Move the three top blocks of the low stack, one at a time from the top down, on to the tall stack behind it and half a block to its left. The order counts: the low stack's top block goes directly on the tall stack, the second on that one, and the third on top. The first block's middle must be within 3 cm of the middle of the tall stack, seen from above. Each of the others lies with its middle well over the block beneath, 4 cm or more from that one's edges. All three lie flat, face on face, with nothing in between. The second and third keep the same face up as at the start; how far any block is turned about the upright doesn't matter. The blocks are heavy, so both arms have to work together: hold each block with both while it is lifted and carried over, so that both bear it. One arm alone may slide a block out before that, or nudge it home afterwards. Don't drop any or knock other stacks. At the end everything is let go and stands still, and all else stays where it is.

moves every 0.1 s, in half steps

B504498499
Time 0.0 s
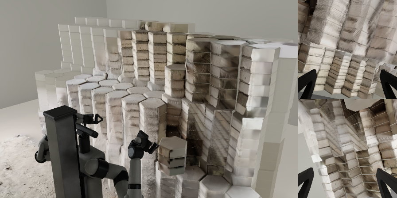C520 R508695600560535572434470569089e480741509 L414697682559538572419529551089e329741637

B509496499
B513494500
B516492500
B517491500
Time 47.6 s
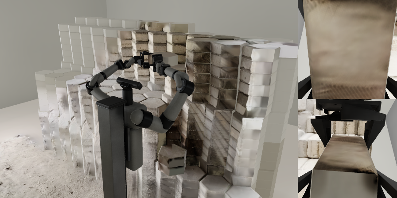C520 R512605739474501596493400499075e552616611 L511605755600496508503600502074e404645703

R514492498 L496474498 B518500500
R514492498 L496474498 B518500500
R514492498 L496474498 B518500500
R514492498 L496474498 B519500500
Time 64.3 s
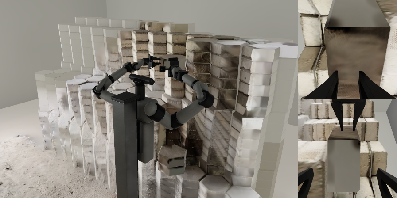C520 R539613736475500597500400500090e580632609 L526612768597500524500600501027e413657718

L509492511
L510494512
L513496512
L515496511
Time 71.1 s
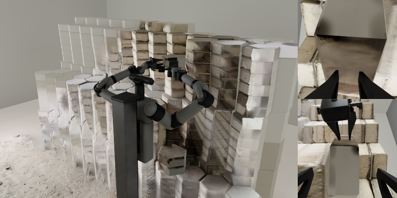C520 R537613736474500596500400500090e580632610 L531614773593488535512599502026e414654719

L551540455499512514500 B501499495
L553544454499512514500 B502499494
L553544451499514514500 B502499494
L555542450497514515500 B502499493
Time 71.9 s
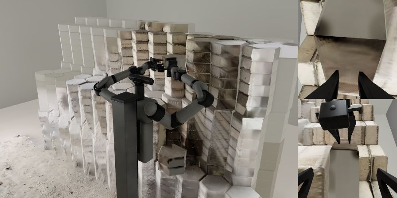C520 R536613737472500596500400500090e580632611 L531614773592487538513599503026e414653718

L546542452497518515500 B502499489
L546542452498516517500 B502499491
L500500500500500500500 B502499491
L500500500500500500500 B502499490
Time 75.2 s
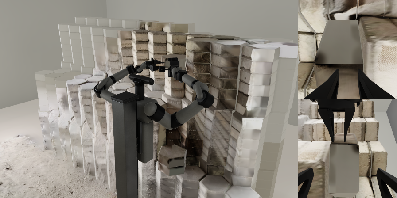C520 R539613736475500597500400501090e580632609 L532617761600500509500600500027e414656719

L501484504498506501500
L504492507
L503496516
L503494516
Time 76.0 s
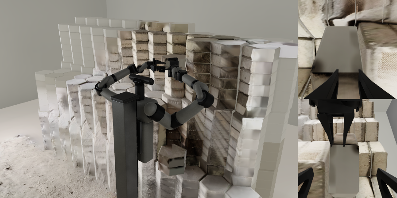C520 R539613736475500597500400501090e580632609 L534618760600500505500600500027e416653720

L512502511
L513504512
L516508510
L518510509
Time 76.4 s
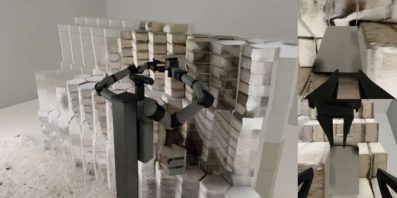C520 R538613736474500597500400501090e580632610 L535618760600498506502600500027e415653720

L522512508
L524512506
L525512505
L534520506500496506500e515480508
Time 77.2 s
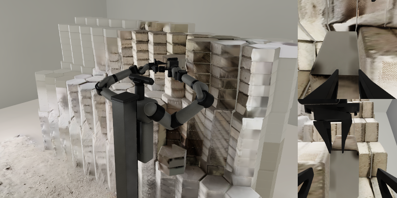C520 R538613736474500597500400501090e580632609 L537619757600497505503600501027e416652720

L534522506500494506500
L526526509498496507500e511486507
L528522508498496507500
L535528510496494508500e518480509
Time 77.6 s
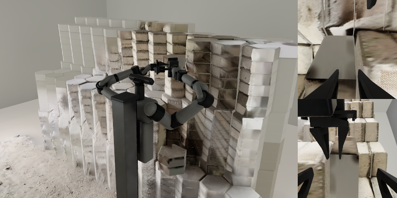C520 R539613736475500597500400501090e580632609 L542621755600498504502600501027e418651721

L526514509498494504500
L524512525497490503500e515484508
L520506514498494501500
L520506517498494501500e514484507
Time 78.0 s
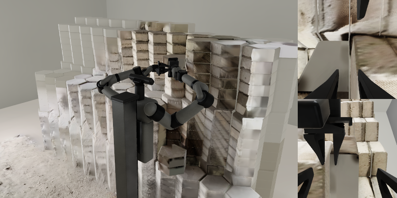C520 R539613736475500597500400501090e580632609 L544623754600500504500600500027e419649722

L516504515498494501500
L520502527498492501500e518482509
L512500521500494500500
L507496539499490498500e512490505
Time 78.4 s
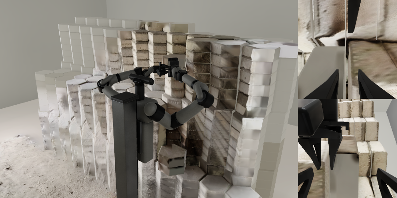C520 R539613736475500597500400501090e580632609 L546625752600501503499600500027e420648722

L503496531499492498500
L500500500500500500500
L500500500
L500498506
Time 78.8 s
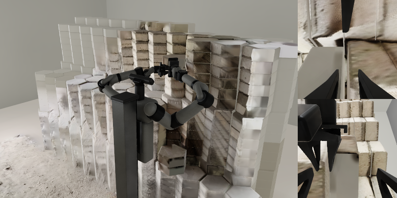C520 R539613736475500597500400501090e580632609 L548626752600502503498600501027e420648723

L498494510
L498492510
L498492510
L498492510
L496492511
L497492508
L498492507
L498494507
L498494504
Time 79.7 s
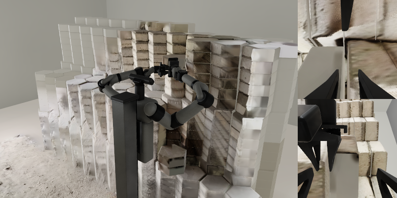C520 R539613736475500597500400501090e580633608 L548625753600501503499600501027e420648723

L500496503
L498496501
L498496501
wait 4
R508498475 L478498487
R514498449 L457498471
R518500432 L444502459500500500540
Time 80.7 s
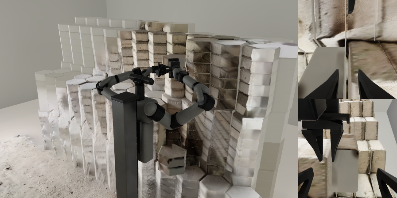C520 R541613729475501597499400501090e580636603 L543625749600501504499600501034e417653721

R520506428 L442508460498500501540
R514506454 L464508476498500501540
R512512456 L468512478497502500529
R507524444 L463520466498502501517
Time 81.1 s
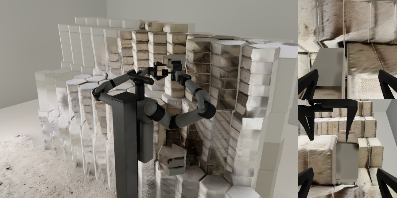C520 R543615718475501597499400501090e579644592 L534626744600501504499600501087e411663715

R512528434500502500500 L453522461498504501505
R518526435 L453522461
R514528433 L453522461
R515530432 L456524458499504498500
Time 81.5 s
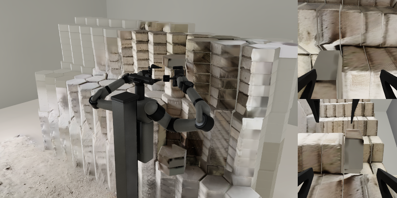C520 R545622705476501597499400501090e574656579 L525630737600501503499600501090e406674707

R514520454500504503500 L471516472e483524462
R512520456 L470518471e483520459
R507528444 L464524465497504503500
R514532433 L456528464
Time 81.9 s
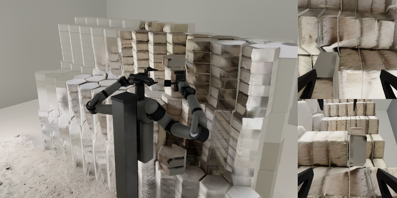C520 R547627694477501597499400501090e566667569 L518634732600500502500600501090e403681698

R515520453 L470516471
R514520454 L471516472500504500500
R507528444500502500500 L463520463
R514532433 L456524458
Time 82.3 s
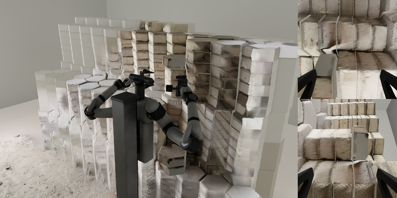C520 R549631685477500597499400500090e555676562 L511636727600500501500600501090e401687690

R512522456 L471518472
R512522456 L471518472498504501500e507548468
R506528445 L465520462498506501500e510562465
R515536435503504500500 L456526458
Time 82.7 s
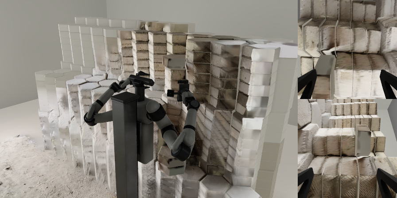C520 R550636675478501597499400501090e543685557 L504639722600500499500600499090e402695681

R514528454 L471526469
R514526451 L472530471
R513530441 L466530463501504502500
R515532432501504502500 L458528460e515534432
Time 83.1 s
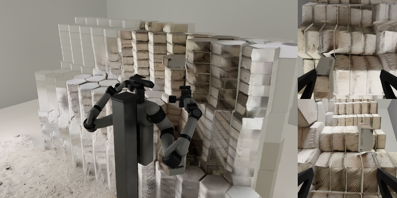C520 R553642662479501598499400501090e530697557 L495643715600499498501600501090e403703671

R511520454 L472522474498502501500e514524454
R509532464 L479532476
R506552461 L478550471500504503500
R510556457 L475558474
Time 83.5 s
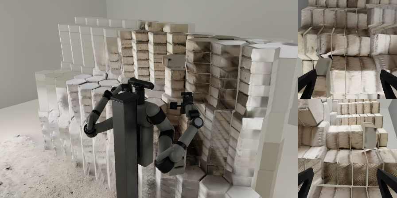C520 R555650654479501598500400501090e521705558 L490649710600499498501600501090e404708662

R506560474 L484566485
R502570490e484566506 L497574490e503558485
R502584496e493576504 L502586490e503574495
R497560500e496570501 L505562490e501570502
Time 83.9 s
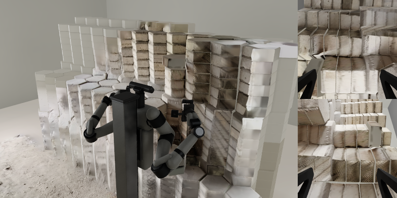C520 R556661651479501598500400501090e517714560 L487660710600500496500600500090e405715657

R494534502 L505536490e500548500
R495548504 L505552490e500550500
R501572502499498498500 L505574496501506502500
R497556503500502500500 L506558492500502500500
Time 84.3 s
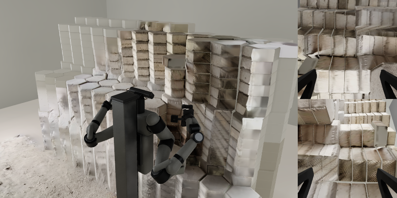C520 R556669651480501598500400501090e517723560 L487668710600500497500600500090e405724656

R497558503 L507560489
R497550503 L505552490
R497564503 L506566492
R500574500500496500500 L503578495501506502500
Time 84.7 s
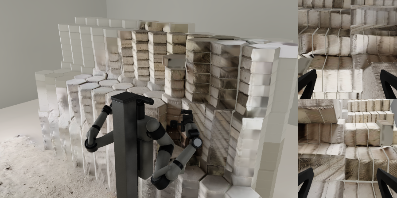C520 R556677651481501598500400501090e517732560 L487676709600500498500600500090e405732656

R497556503501498502500 L505558493500502500500
R497560503 L506560492
R497550503 L506552492
R497562503 L506566492
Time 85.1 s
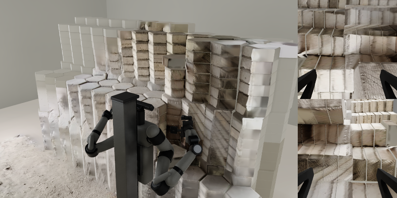C520 R556687651481501598500400501090e517741560 L487686709600499498501600500090e405742656

R500574500499498498500 L503576495501506502500
R498554501501500502500 L505558493498502501500
R497558503 L506560492
R498550501 L505552490
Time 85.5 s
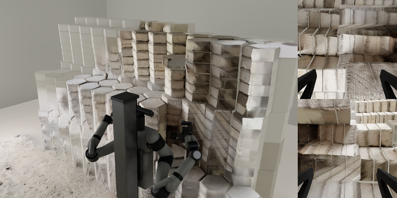C520 R556697651481501598500400501090e517752560 L487696709600499498501600500090e405753656

R498562501 L506568492
R500574500499498498500 L503580495501506502500
R497556503500500500500 L505562493500502500500
R497558503 L506562492
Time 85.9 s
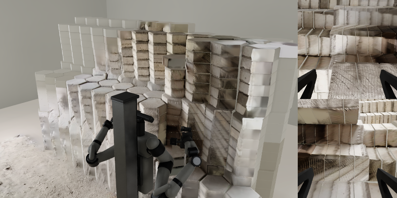C520 R556707651481501598500400501090e517762560 L487706709600499497501600500090e405762656

R498550501 L506554492
R498564501 L506566492
R500574500499498498500 L503576495503506503500
R498554501501500502500 L505558493500502500500
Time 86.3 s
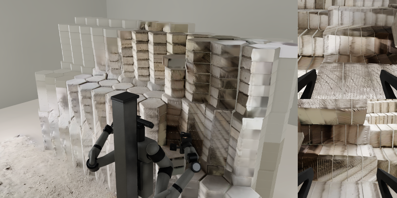C520 R556717651480501598500400501090e517772560 L487716709600499497501600501090e405772656

R498558501 L506560492
R498550501 L505552493
R498562501 L505564493
R500574500499498498500 L503576495500506503500
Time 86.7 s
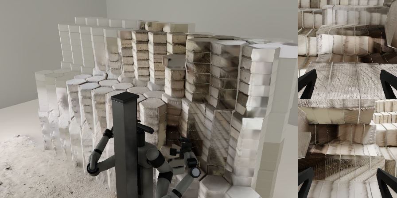C520 R556727651480501598500400501090e517781560 L487726709600499497501600500090e405782656

R498554501500500500500 L506558492498502501500
R497558503 L505562490
R498550501 L503554492
R500562500 L505566493
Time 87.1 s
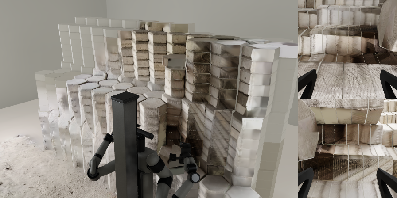C520 R556736651481501598500400501090e517791560 L487735709600499497501600500090e405791656

R498574501 L503578495503506503500
R498554501 L506560492500502500500
R498560501 L506562492
R497550500 L505552493
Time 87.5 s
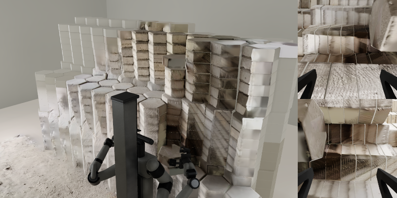C520 R556745651481501598500400501090e517801560 L487745709600499497501600500090e405801656

R498564501 L505566493
R498574501 L503576495503504503500
R498556501 L505558490500502500500
R497558503 L505560490
